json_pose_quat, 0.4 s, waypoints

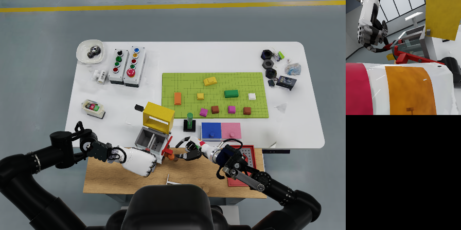R 330 -24 170, -3 100 -9, 92 -1 -39, 36, tips -71 109 181, -80 173 201, -69 120 145, -87 120 134, -108 124 127. L 269 116 172, 7 9 -99, -28 -96 -11, 15, tips -1 144 169, 5 186 182, 17 144 132, 32 153 122, 53 161 116. Camera 19 -29 1207, 41 2 -91, 2 -100 -2
{"right": {"position": [0.330, -0.024, 0.170], "rotation": [0.569, -0.609, -0.417, -0.364], "gripper": 0.036, "thumb": [-0.071, 0.109, 0.181], "index": [-0.080, 0.173, 0.201], "middle": [-0.069, 0.120, 0.145], "ring": [-0.087, 0.120, 0.134], "little": [-0.108, 0.124, 0.127]}, "left": {"position": [0.269, 0.116, 0.172], "rotation": [0.050, -0.988, 0.141, -0.026], "gripper": 0.015, "thumb": [-0.001, 0.144, 0.169], "index": [0.005, 0.186, 0.182], "middle": [0.017, 0.144, 0.132], "ring": [0.032, 0.153, 0.122], "little": [0.053, 0.161, 0.116]}}

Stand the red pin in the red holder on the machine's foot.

{"right": {"position": [0.329, -0.012, 0.169], "rotation": [0.576, -0.624, -0.390, -0.357], "gripper": 0.042}, "left": {"rotation": [0.049, -0.988, 0.141, -0.027], "gripper": 0.003}}
